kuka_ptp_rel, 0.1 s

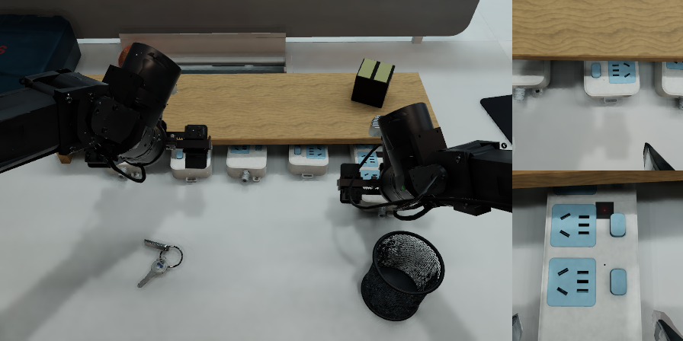R joints 20 94 53 -15 12 18, 386 -207 47, 56 -2 -83, -4 -100 0, 87. L joints -29 95 75 -38 -17 -23, 392 143 125, 55 1 -83, 0 -100 -1, 87. Camera -37 0 607, 64 0 -77, -1 -100 0

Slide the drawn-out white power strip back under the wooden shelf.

R: PTP_REL {A1 0.02, A2 0.74, A3 -0.45, A4 1.14, A5 0.01, A6 0.01}
R: GRIP(87.7)
L: GRIP(87.6)
